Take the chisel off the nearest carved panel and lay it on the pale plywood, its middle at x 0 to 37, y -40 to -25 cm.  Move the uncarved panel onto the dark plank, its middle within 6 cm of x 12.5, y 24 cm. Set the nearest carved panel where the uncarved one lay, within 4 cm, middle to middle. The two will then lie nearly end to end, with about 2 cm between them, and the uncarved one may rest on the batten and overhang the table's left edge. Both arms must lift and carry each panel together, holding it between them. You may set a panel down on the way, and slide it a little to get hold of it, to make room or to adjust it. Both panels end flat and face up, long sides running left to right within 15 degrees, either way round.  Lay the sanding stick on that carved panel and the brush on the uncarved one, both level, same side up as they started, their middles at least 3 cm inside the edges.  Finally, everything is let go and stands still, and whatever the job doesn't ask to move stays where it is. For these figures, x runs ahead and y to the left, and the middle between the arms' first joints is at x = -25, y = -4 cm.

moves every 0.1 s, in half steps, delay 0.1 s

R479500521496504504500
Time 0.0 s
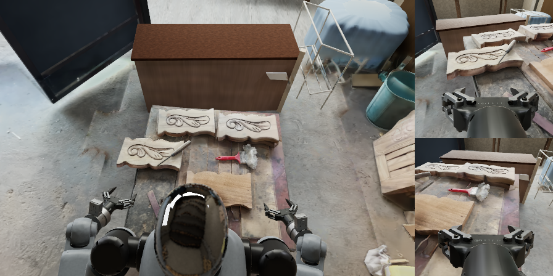C556 R582780356482558580598502521103e570741211 L414779364524557578595500470102e406732216

R457502545494508508500
R422494575495510510493e637486550
R405494590491514515493e726454586
R385510591483512515489e746464649
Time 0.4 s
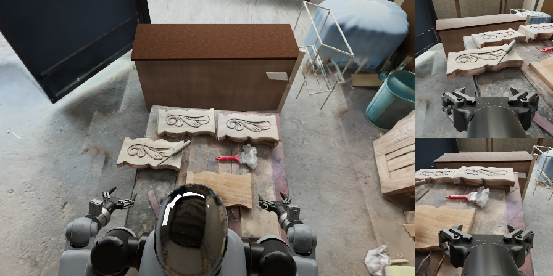C556 R575779367485558580599508512100e579745219 L414779364524557578595500470102e406732216

R372518598477514517493e695514708
R368522604475516518491e627560743
R370520608475518516493e552592755
R373514612479516513491e483606745
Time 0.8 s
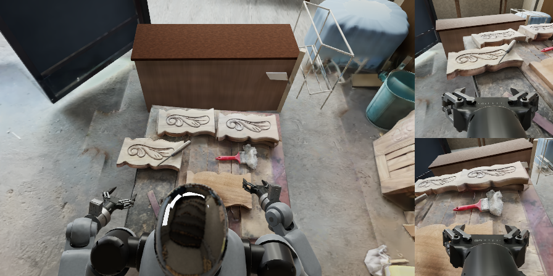C556 R557780384486563576598522500091e604748246 L414779364524557578595500470102e406732216

R373502616483514515493e427602723
R376490608489514517490
R388494595489518519492
R379498580485518523489e392530635
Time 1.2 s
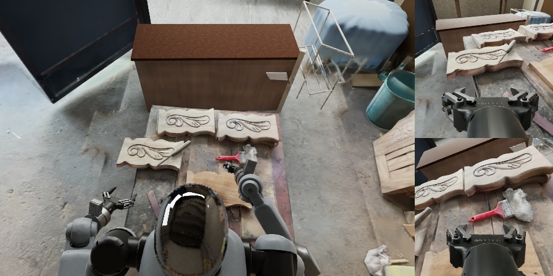C556 R534782405489571569594531483081e591766286 L414779364524557578595500470102e406732216

R378502572483520523492e402508628
R377502560483522521487
R367504546481524523490
R364504536480526525486e405478592
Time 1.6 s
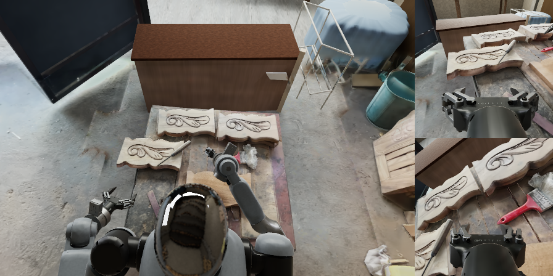C556 R510782418488577562583543464069e569769310 L414779364524557578595500470102e406732216

R363504528480526525490e488432633
R374502530479526521486
R388502533481526517490
R413516525487516513492
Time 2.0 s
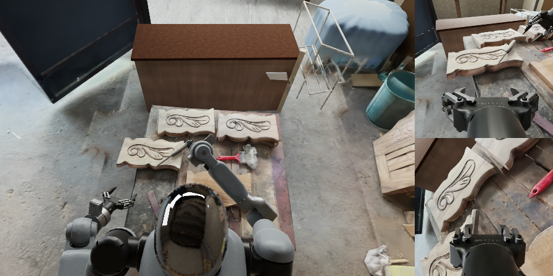C556 R482782424484583553564550441055e559760331 L414779364524557578595500470102e406732216

R447530521492506506500
R485524513e505484520
R498506504e509490511
hold
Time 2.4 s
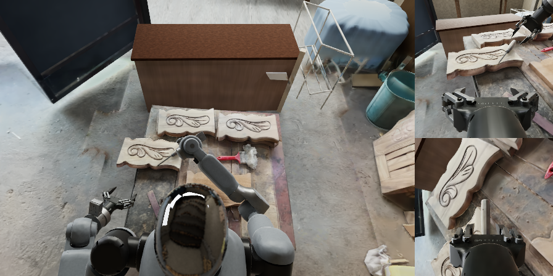C556 R473786427482585550558550435050e552756337 L414779364524557578595500470102e406732216

hold
hold
R496518508500502500500
R493534516
R493544516e513488513
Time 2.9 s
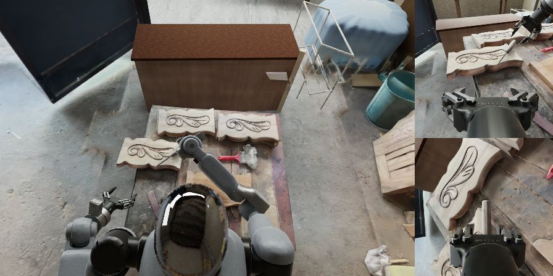C556 R472787429482585550557551435050e552756337 L414779364524557578595500470102e406732216

R493544516e517482519
R503530520
R501524514
R498514506500500500460e511486513
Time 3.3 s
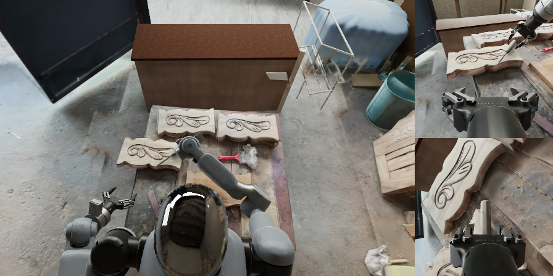C556 R471795432483585550557550435050e554753340 L414779364524557578595500470102e406732216

R498504500500500500460e513486513
R504498504502500498470
R500500500500500500484
R500500500500500500484
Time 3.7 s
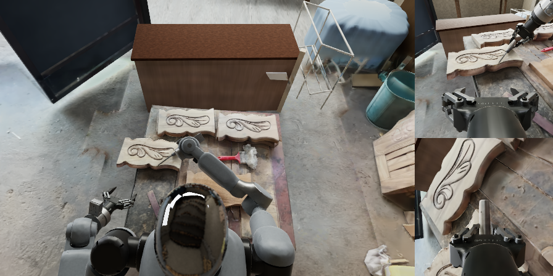C556 R471796433483585550557550435026e555752341 L414779364524557578595500470102e406732216

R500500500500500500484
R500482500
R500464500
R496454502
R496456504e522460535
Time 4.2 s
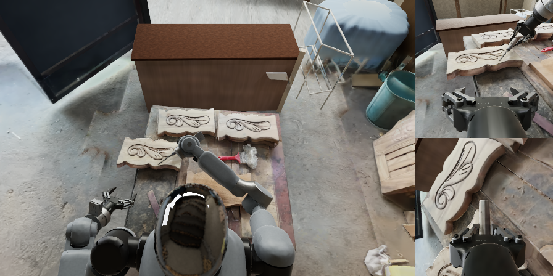C556 R471792432483585550557549435026e555750342 L414779364524557578595500470102e406732216

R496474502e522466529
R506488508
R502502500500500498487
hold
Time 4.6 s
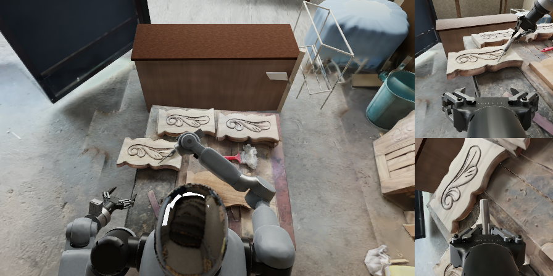C556 R471787433483585550557550435012e558746346 L414779364524557578595500470102e406732216

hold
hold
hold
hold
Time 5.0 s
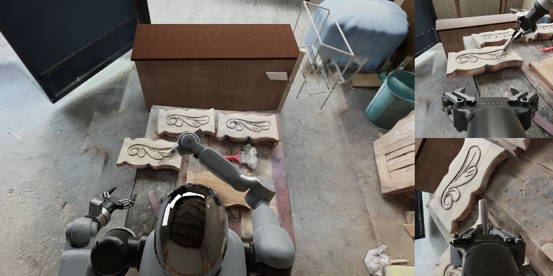C556 R471788433483585550557550435010e558746346 L414779364524557578595500470102e406732216

hold
R509498511500494500520
R517498523500486500520
R526496532500488498534e536464524
R526496530498490498524e538454528
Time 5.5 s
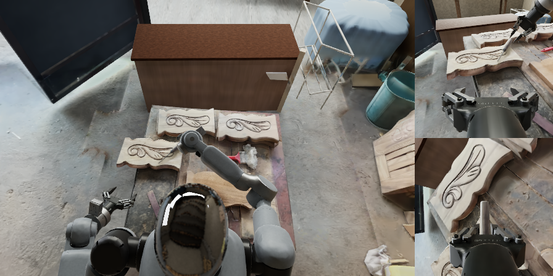C556 R472788435480585548562549439029e560745347 L414779364524557578595500470102e406732216

R517496521502494498515
R511500509
hold
hold
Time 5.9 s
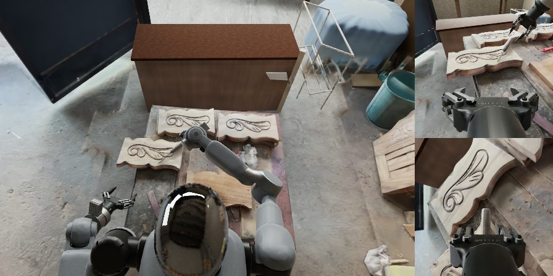C556 R475787438479585548564549441047e564740350 L414779364524557578595500470102e406732216

hold
R496518508
R493534518
R493544520e489488511
R491540519e489484513
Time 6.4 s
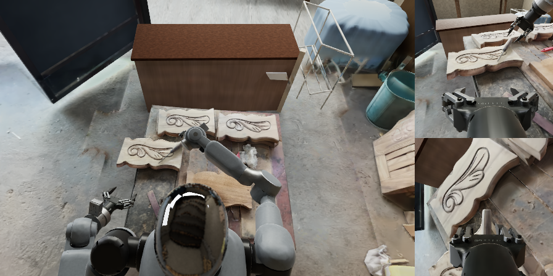C556 R473791440478585548564550441047e562740350 L414779364524557578595500470102e406732216

R497528518
R497520512
R498510506498500500462
R500504502498500500462e500492506
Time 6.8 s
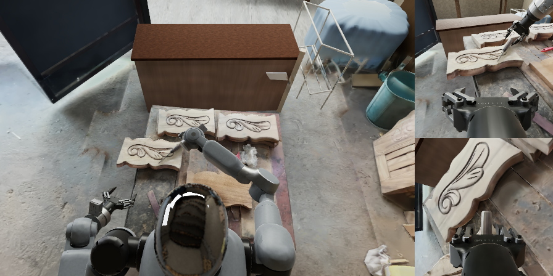C556 R473796443479585548564549441042e561738351 L414779364524557578595500470102e406732216

R498500500500500500472
R500498504502500498485
R502498504500500500485
R502498502500500500485
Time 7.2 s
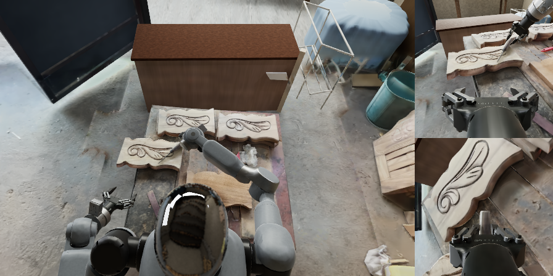C556 R472797443479585547564549441026e561737352 L414779364524557578595500470102e406732216

R500480502
R500464502
R496454502
R498456502
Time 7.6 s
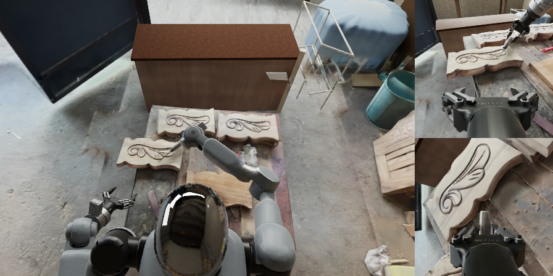C556 R473793443479586547564548441026e561736353 L414779364524557578595500470102e406732216

R498474502e511476511
R498488502e509482509
hold
hold
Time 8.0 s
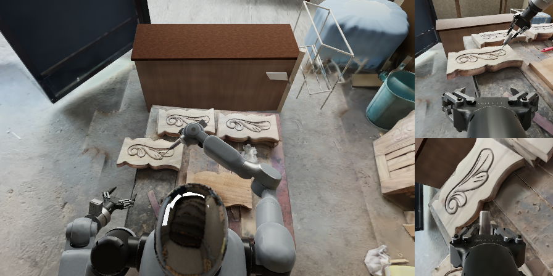C556 R472789444479586547564549441026e563733355 L414779364524557578595500470102e406732216

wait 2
R527500488500494496490
R553500479498490494490
R588500469495486490490
R606500457495482486490
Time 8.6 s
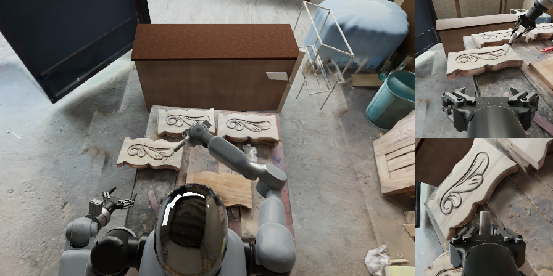C556 R480789440479587545569546444026e570732353 L414779364524557578595500470102e406732216

R617498455495482486490
R615498453495480486490
R615498455495480486490
R615498455495480486490
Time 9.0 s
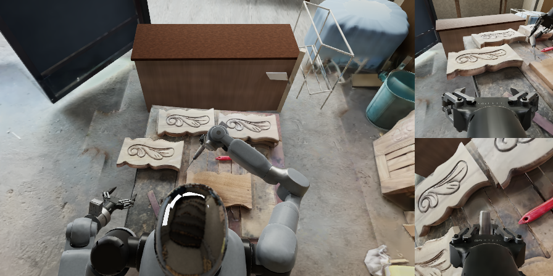C556 R503789431482591538580536453026e589729347 L414779364524557578595500470102e406732216

R617498455495480486490e588462457
R617498455493480486490e583460455
R619496455495482484490
R617498455495482484490
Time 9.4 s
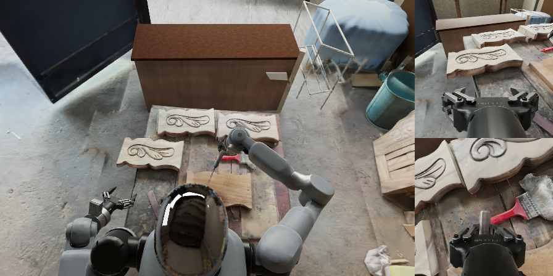C556 R528789421486594532590525464026e606723337 L414779364524557578595500470102e406732216

R617500453493480486490
R619500455493482486490
R619498455495482486490
R615498453495480486490e556446438
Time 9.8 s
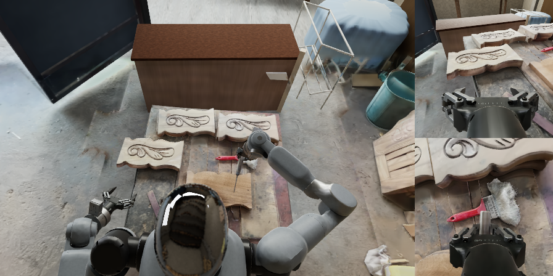C556 R552789412492596526596514477026e620715326 L414779364524557578595500470102e406732216

R619500453495482486490e553414445
R623500454495482484490
R610524459495484484490
R604548462495484484490e507376492
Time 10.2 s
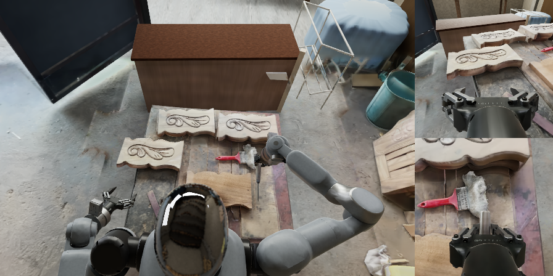C556 R572790403496597522599506490026e629698316 L414779364524557578595500470102e406732216

R573568474495492490490e496440506
R533572490498500494490
R504554498
R502538494
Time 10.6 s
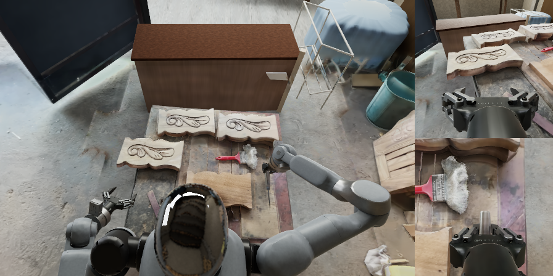C556 R583802399500598521600501495026e629686317 L414779364524557578595500470102e406732216

R502516500498500500522
R500506500498500500522e495490510
R500502500500500500518e494488508
R502500502500500498506
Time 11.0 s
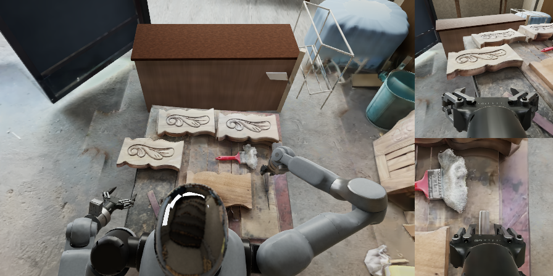C556 R583805399500598520600501495043e628687319 L414779364524557578595500470102e406732216

hold
hold
hold
hold
